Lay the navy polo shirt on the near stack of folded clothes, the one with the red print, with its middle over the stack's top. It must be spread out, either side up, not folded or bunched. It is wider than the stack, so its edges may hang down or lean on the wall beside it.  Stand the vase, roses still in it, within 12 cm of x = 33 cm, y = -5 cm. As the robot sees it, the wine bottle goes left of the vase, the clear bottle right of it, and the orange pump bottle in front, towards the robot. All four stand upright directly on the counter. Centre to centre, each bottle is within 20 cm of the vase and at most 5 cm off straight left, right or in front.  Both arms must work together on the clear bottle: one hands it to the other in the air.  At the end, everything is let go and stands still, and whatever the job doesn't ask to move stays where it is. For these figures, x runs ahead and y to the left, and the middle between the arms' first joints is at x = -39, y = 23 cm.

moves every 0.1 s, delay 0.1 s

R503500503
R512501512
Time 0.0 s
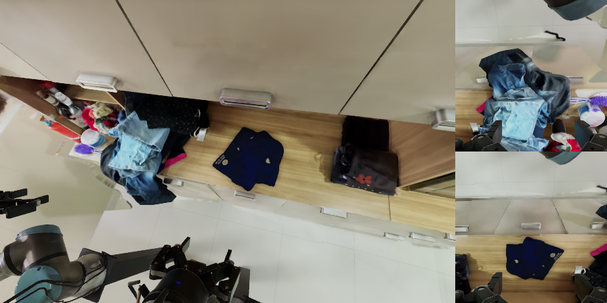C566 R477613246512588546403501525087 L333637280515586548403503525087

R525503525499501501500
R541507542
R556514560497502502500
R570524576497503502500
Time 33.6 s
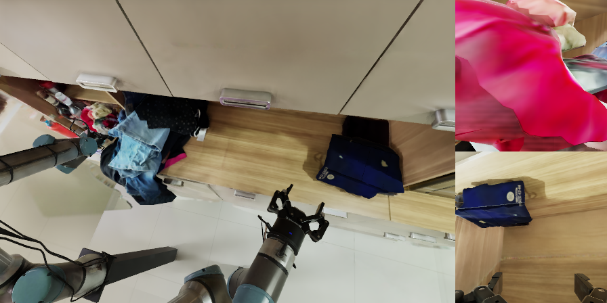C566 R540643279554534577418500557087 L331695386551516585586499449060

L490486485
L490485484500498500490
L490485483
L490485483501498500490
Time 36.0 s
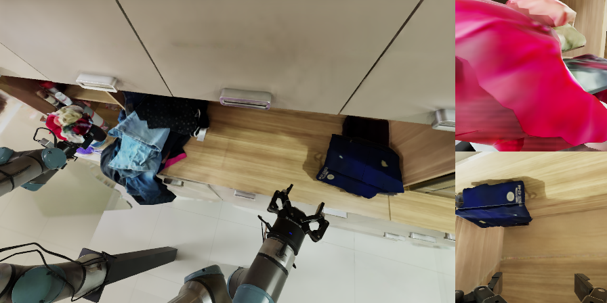C566 R540643279554534577418500557087 L319671365542516589591500457060

L492479486
L492479485500498500490
L494483489
L494483488
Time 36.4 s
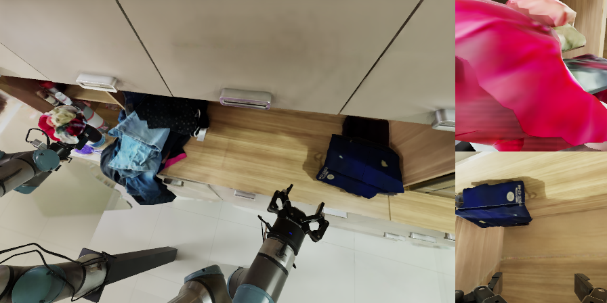C566 R540643279554534577418500557087 L318667362541516590591500459060

L494483488500498500490
L494482487
L494483488
L496487491
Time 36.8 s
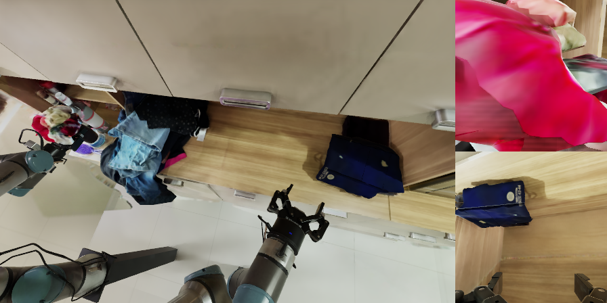C566 R540643279554534577418500557087 L316662359539516590592500460060

L497491494
L499494496
L499497498
L500498499
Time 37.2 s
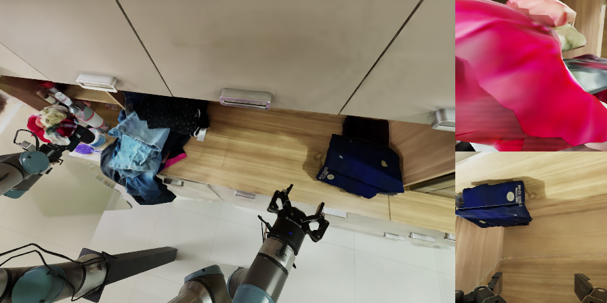C566 R540643279554534577418500557087 L316661358539516591592500461060

L500498499
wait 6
L506498498
L522491491
L544482479500501500490
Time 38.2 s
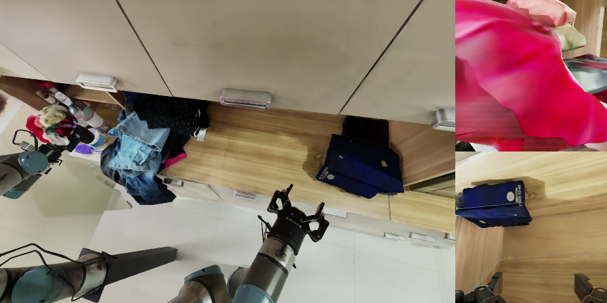C566 R540643279554534577418500557087 L317660357539516591592500461060

L566473464499502500490
L582468446499504501490
L588468429499505501490
L585472416500505501490
